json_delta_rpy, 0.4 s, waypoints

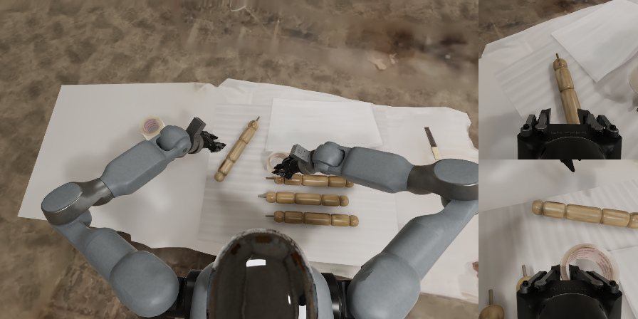R 461 -51 118, 20 54 -82, 94 -34 0, 15. L 569 160 159, 43 -39 -82, -68 -74 0, 46. Camera -1 0 1277, 40 7 -91, 3 -100 -6

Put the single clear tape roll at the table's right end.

{"right": {"position": {"x": -4.9, "y": -125.0, "z": -5.9}, "rotation": {"roll": -0.4, "pitch": 0.4, "yaw": -8.8}, "grip": 0.00}, "left": {"position": {"x": 22.2, "y": 114.1, "z": -13.5}, "rotation": {"roll": 0.1, "pitch": 0.0, "yaw": 27.4}}}
